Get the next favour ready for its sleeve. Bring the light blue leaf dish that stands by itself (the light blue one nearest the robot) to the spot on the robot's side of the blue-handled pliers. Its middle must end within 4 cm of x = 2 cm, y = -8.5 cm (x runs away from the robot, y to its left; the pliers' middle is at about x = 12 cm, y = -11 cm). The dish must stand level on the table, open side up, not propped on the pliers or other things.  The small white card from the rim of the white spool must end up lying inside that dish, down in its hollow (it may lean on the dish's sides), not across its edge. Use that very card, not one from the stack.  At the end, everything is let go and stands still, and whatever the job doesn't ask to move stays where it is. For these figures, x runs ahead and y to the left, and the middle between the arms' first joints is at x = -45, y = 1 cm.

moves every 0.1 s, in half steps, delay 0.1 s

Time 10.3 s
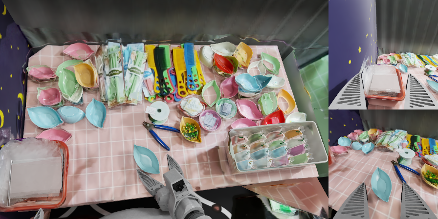C568 R510717292458565563584502554097e567671159 L426674255489538592599500513119e465629095

R495490506508472499500
R496494504504484500500
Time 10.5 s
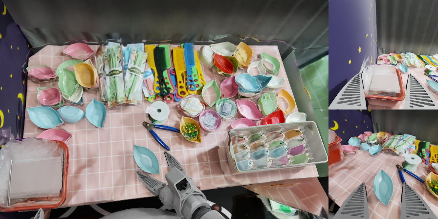C568 R509716292451563560578501562097e574671162 L426674255489538592599500513119e465629095

R501496506
R498496504
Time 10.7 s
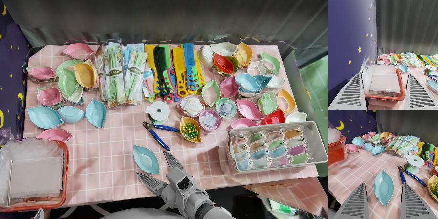C568 R510717292450563559577500564097e576671163 L426674255489538592599500513119e465629095

R498494504
R498494504
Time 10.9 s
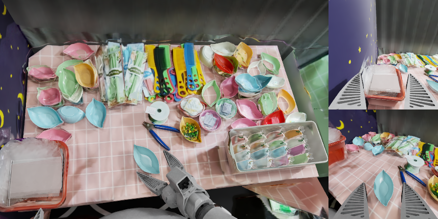C568 R510716293450563559577500564097e577671163 L426674255489538592599500513119e465629095

R498496502
R498496502
hold
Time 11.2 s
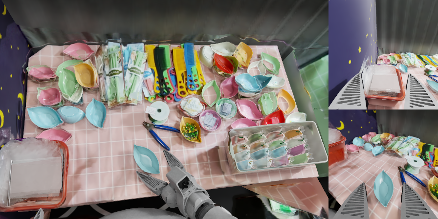C568 R509716293450563560577500564097e577671164 L426674255489538592599500513119e465629095

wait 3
R493518509496500498500
R486536517493500493500
R483550522491500491500
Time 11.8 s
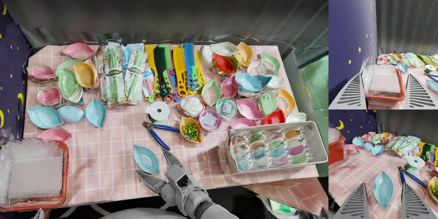C568 R507719294450565557576501565097e575672167 L426674255489538592599500513119e465629095

R487550531493502491500
R491542527493502493500
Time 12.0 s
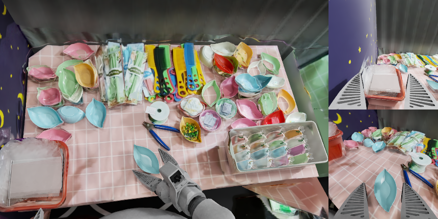C568 R505724296452568556576501565097e573672171 L426674255489538592599500513119e465629095

R494532521495502493500
R498518514
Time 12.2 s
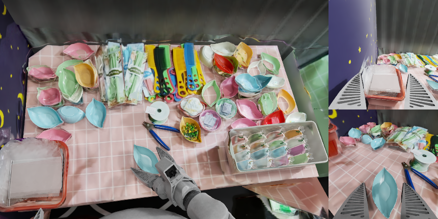C568 R504728298453570554576501565097e572673174 L426674255489538592599500513119e465629095

R501508506
R504504502
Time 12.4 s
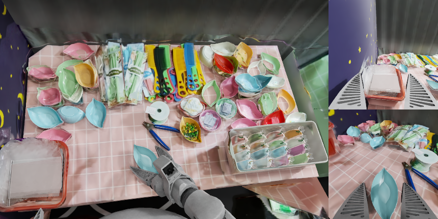C568 R504728299454570554576501564097e571673176 L426674255489538592599500513119e465629095

R504504500
R506504501
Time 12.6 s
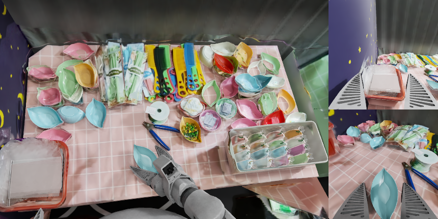C568 R504728299454570554577501564097e571673176 L426674255489538592599500513119e465629095

R504504500
hold
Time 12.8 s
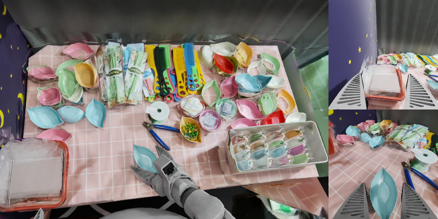C568 R504728299454570554577500564097e571673176 L426674255489538592599500513119e465629095

hold
hold
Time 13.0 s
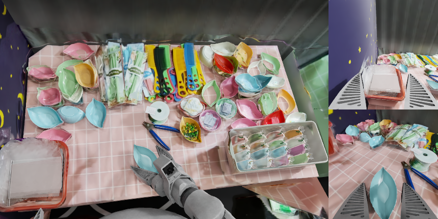C568 R505728299454571554577500564097e571673176 L426674255489538592599500513119e465629095

hold
R498502500500500500463
R498502502500500500463
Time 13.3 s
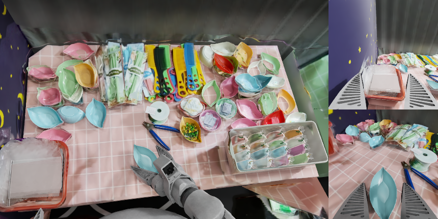C568 R504729299455571554577500564079e571673176 L426674255489538592599500513119e465629095

R498502504500500500481
R498502504500500500495
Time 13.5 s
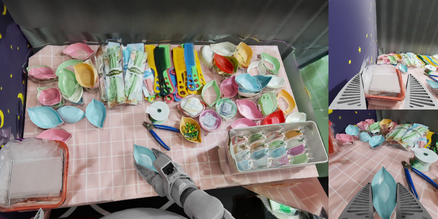C568 R504729299455571554577500564066e570673176 L426674255489538592599500513119e465629095

R498500502500500500494
R500498502500500500494
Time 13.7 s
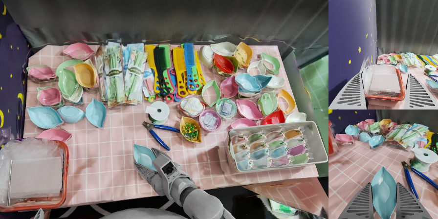C568 R504729300455571554577500564066e570673176 L426674255489538592599500513119e465629095

R508482497500500500504
R517466492
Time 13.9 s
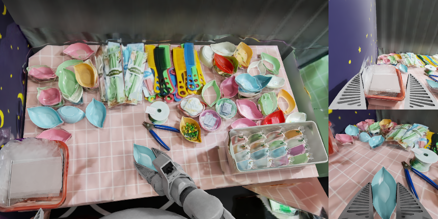C568 R504728299455571554577500564066e571673176 L426674255489538592599500513119e465629095

R513474493
R503494492
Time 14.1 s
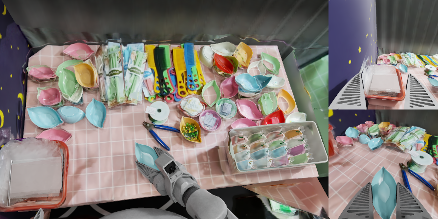C568 R506725299455571555577499564066e571673176 L426674255489538592599500513119e465629095

R499502494
R498502496
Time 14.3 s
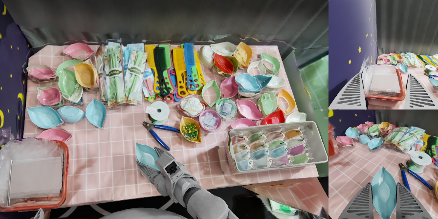C568 R506725299455571555577499564066e571673176 L426674255489538592599500513119e465629095

hold
hold
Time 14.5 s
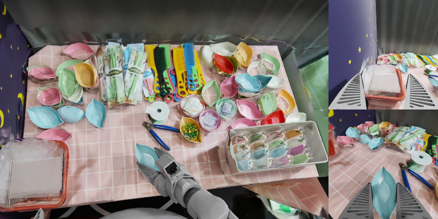C568 R506725299455571554577500564066e571673176 L426674255489538592599500513119e465629095

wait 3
R506500497500512500500
R515500494500526500500
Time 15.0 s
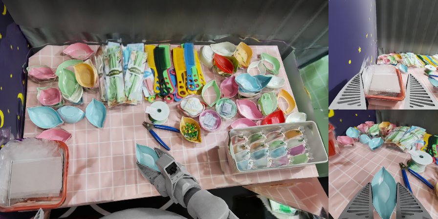C568 R507725299456571556578500562066e569673174 L426674255489538592599500513119e465629095

R522502486500538500500
R526504483500546502500
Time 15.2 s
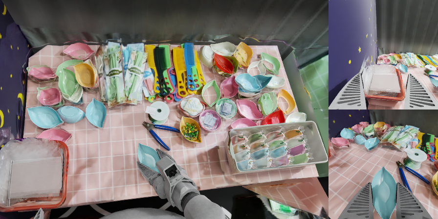C568 R509725298464570561586499551066e563673168 L426674255489538592599500513119e465629095

R522506480498546502500
R516506480498544502500
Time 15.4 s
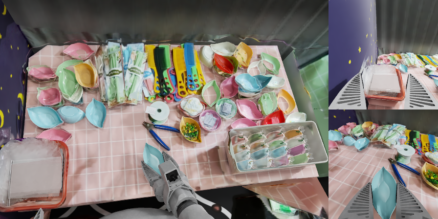C568 R513726296475571566593500536066e553671162 L426674255489538592599500513119e465629095

R514504483500538502500
R514508485500530502500
